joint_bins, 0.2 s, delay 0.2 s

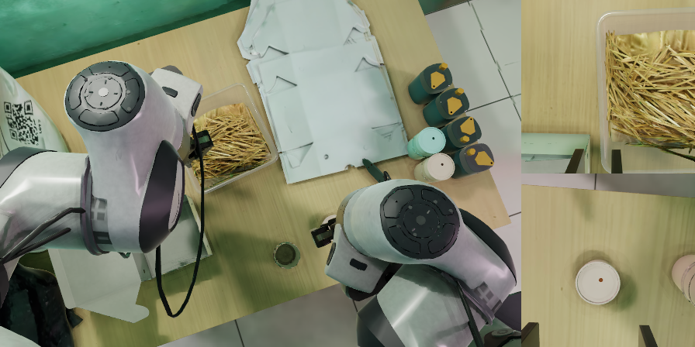R joints 24 -16 11 -164 3 151 -155, 304 -116 128, 3 0 -100, -10 99 0, 70. L joints -33 3 12 -135 -2 138 -27, 475 126 166, 1 -1 -100, 12 -99 1, 22. Camera 316 32 869, 15 -4 -99, -28 -96 0

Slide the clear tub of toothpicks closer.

128 128 128 128 128 128 128 203 127 128 129 128 128 128 128 63
